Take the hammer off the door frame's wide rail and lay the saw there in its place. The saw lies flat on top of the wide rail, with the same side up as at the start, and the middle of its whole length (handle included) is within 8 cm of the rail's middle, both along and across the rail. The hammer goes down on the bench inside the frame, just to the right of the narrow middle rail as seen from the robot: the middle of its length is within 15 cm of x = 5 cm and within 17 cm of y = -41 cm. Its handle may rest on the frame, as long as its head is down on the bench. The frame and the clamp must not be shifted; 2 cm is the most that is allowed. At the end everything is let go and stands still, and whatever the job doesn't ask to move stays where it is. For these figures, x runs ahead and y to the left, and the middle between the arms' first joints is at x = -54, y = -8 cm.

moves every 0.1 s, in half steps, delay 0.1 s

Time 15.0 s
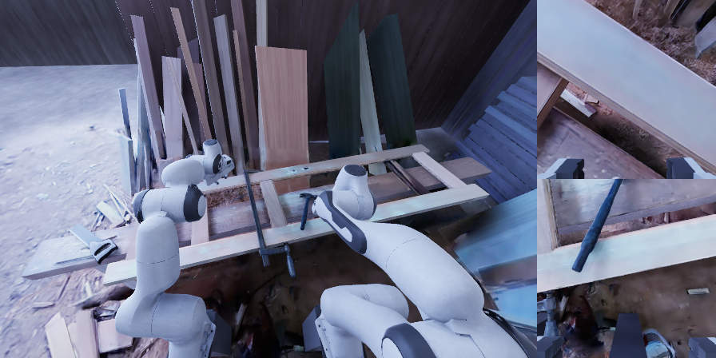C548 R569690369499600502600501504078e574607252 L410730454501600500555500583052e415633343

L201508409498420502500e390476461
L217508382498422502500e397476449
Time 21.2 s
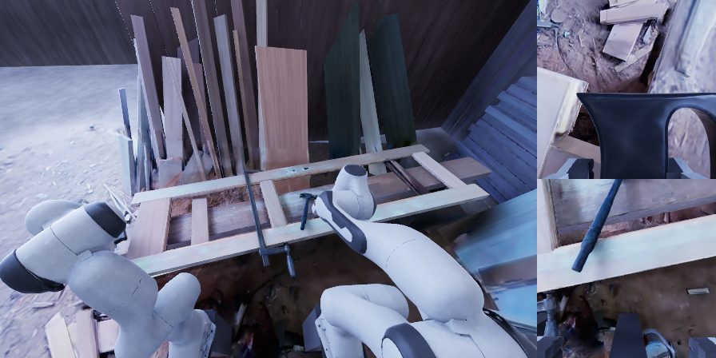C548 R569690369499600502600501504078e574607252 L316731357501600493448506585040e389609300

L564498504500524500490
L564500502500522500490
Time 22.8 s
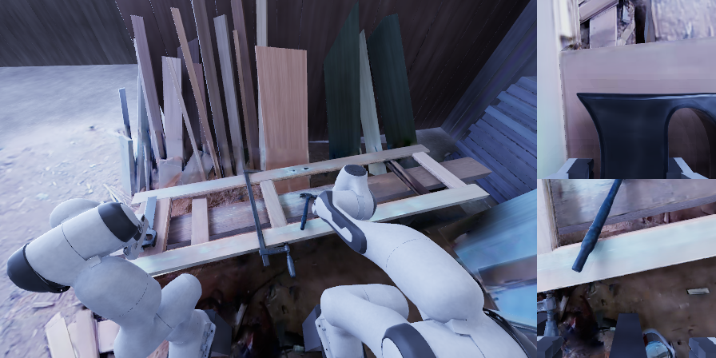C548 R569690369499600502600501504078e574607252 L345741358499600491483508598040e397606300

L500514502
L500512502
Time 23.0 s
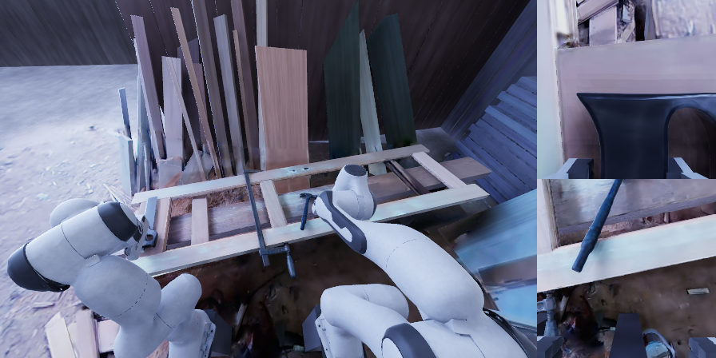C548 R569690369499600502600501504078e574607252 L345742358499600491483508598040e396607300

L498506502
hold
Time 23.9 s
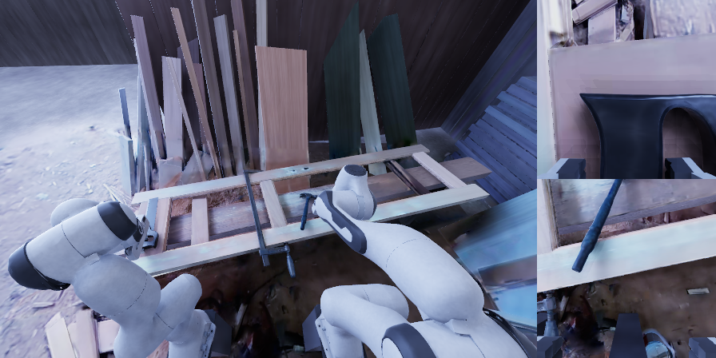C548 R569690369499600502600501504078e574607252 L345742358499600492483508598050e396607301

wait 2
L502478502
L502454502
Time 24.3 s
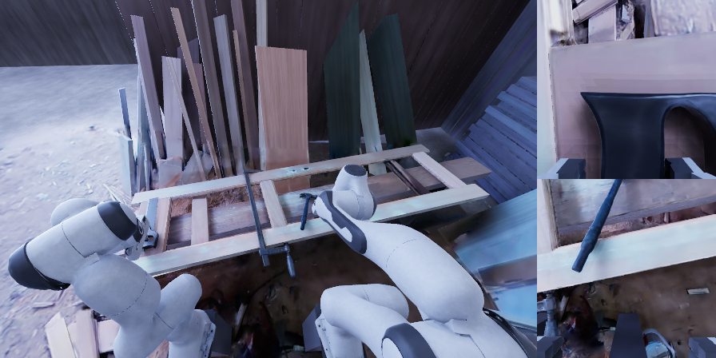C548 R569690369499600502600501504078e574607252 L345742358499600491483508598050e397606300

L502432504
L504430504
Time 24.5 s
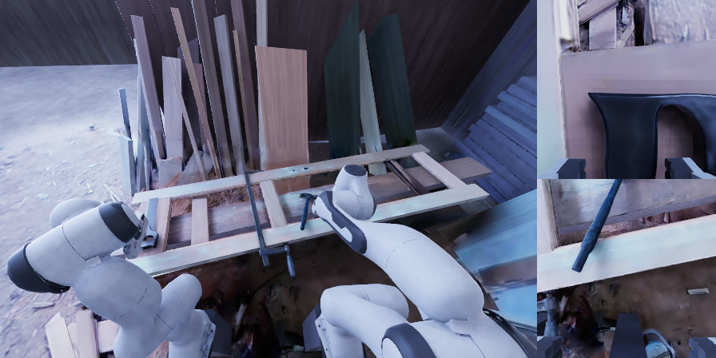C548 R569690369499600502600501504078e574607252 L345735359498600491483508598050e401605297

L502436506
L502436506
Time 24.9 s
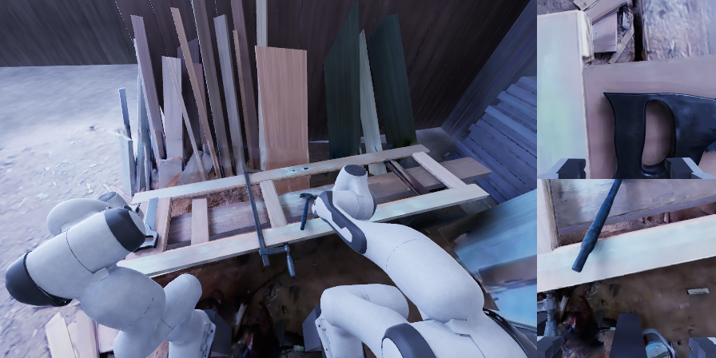C548 R569690369499600502600501504078e574607252 L345721360498600491483508598050e409602291

L504462502
L504488502
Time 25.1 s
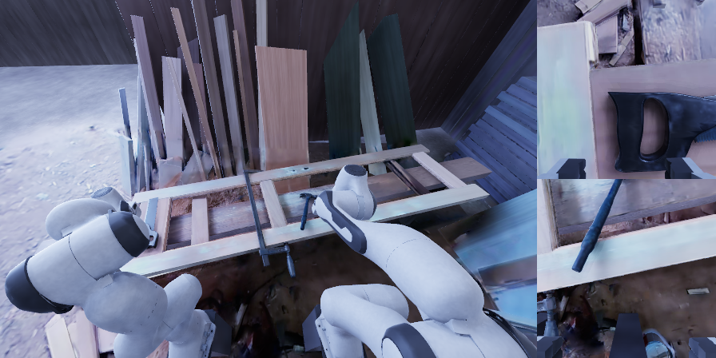C548 R569690369499600502600501504078e574607252 L345716360498600491483508598050e411601290

L502506500
hold
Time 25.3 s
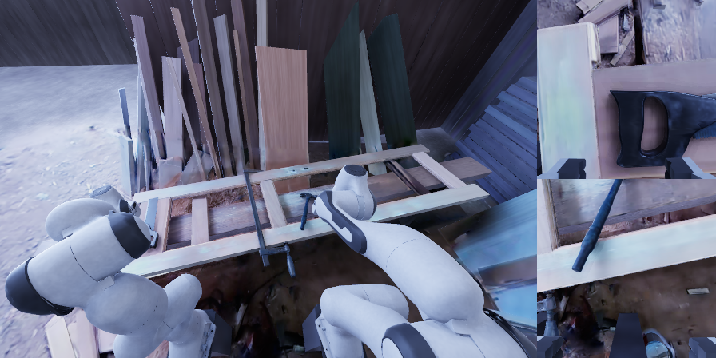C548 R569690369499600502600501504078e574607252 L345717360499600491483509598050e411601289

hold
hold
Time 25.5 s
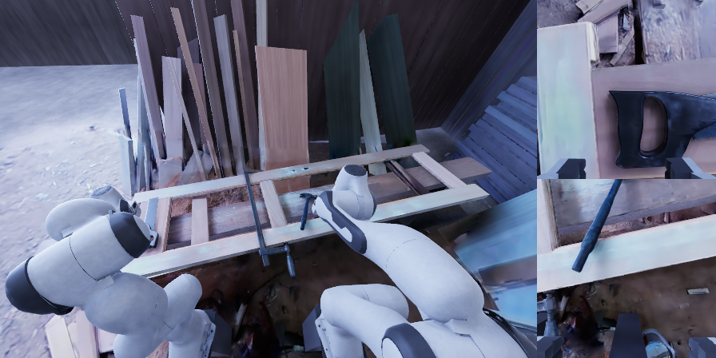C548 R569690369499600502600501504078e574607252 L345716360499600491483508598050e411601289

hold
hold
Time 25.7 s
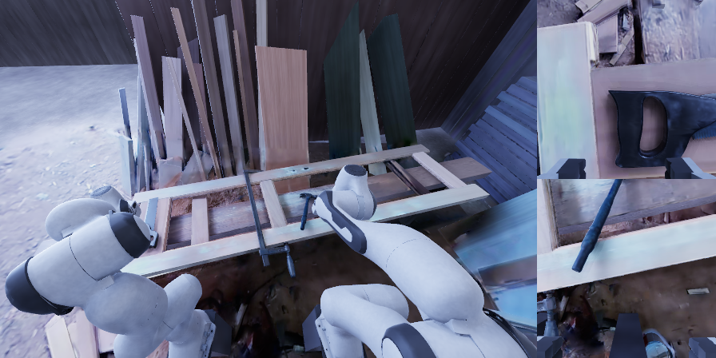C548 R569690369499600502600501504078e574607252 L345716360499600491483508598050e411601289

hold
hold
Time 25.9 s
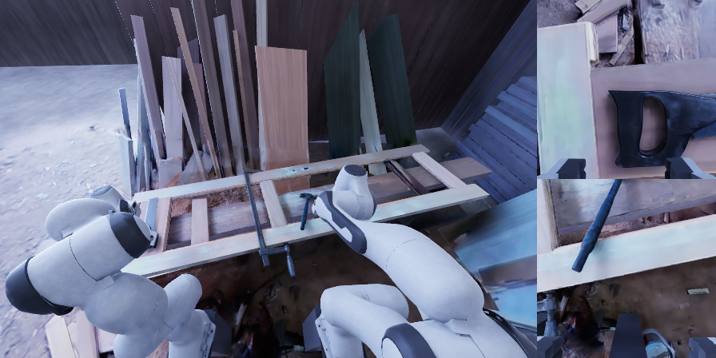C548 R569690369499600502600501504078e574607252 L345716360499600491483508598050e411601289

hold
hold
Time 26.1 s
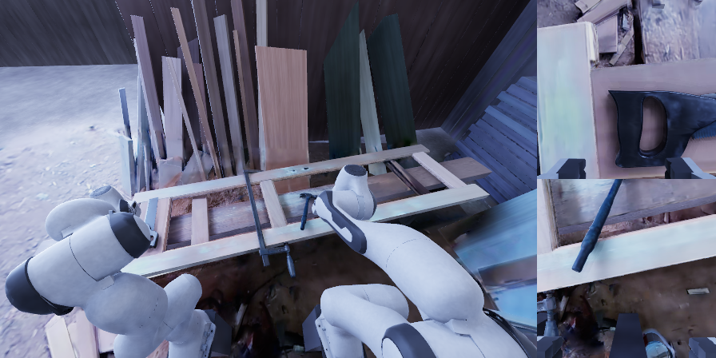C548 R569690369499600502600501504078e574607252 L345716360499600491483508598050e411601289

hold
hold
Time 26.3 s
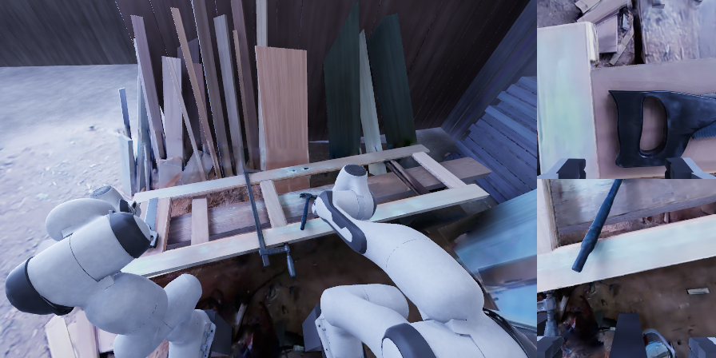C548 R569690369499600502600501504078e574607252 L345716360499600491483508598050e411601289

hold
hold
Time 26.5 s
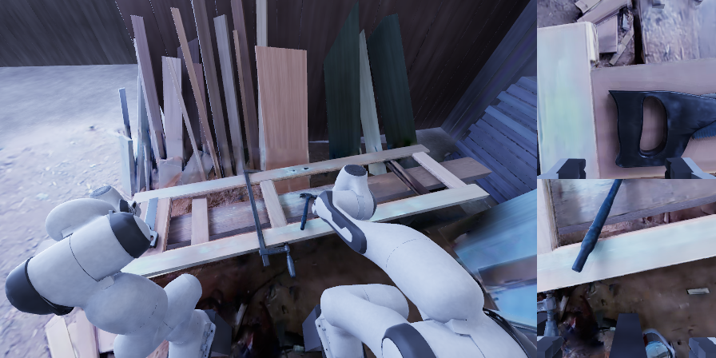C548 R569690369499600502600501504078e574607252 L345716360499600491483508598050e411601289

hold
hold
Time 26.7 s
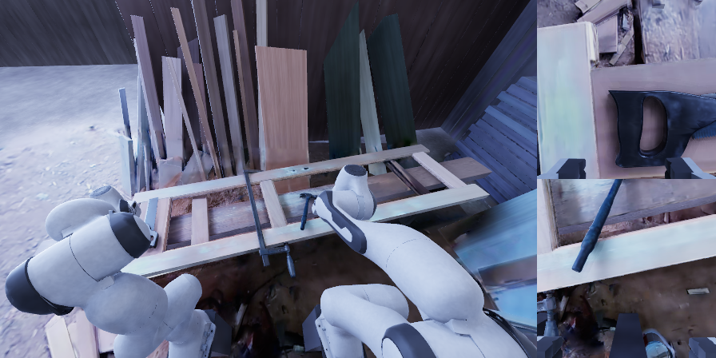C548 R569690369499600502600501504078e574607252 L345716360499600491483508598050e411601289

done
